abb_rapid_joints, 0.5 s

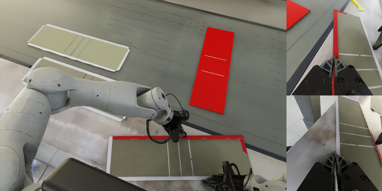R joints -141 15 92 -110 12 -26 28, 230 -229 11, -5 60 -80, 90 38 23, 0. L joints 25 -63 7 -91 -78 37 -4, 376 -110 14, 4 -60 -80, -89 -38 24, 0. Camera 91 -41 771, 45 19 -87, 38 -93 0
T_ROB_R: MoveAbsJ [-141.1,15.0,91.7,-110.0,11.6,-26.2,28.4], vmax, fine, tool0;
T_ROB_R: g_MoveTo 0.0;
T_ROB_L: MoveAbsJ [24.7,-62.7,7.3,-90.6,-78.3,37.2,-3.8], vmax, fine, tool0;
T_ROB_L: g_MoveTo 0.0;

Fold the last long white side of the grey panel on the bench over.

T_ROB_R: MoveAbsJ [-138.8,14.9,91.1,-110.5,12.9,-25.6,29.2], vmax, fine, tool0;
T_ROB_L: MoveAbsJ [24.7,-62.7,7.4,-90.6,-78.5,37.5,-4.0], vmax, fine, tool0;
